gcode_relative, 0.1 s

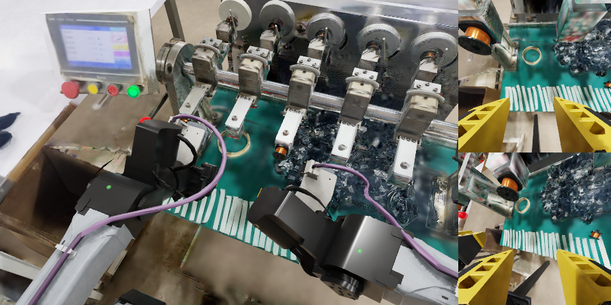R 237 75 199, 65 28 -71, -5 -91 -41, 57. L 290 257 193, 65 -12 -75, -19 -98 -1, 58. Camera -1 81 754, 50 18 -85, 19 -98 -9

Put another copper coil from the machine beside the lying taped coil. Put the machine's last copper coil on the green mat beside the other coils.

T1 G91 G1 X12.9 Y5.0 Z4.8 A0.7 B0.2 C-0.6 S57.5
T2 G91 G1 X16.4 Y12.7 Z9.4 A-0.1 B0.1 C1.1 S57.9
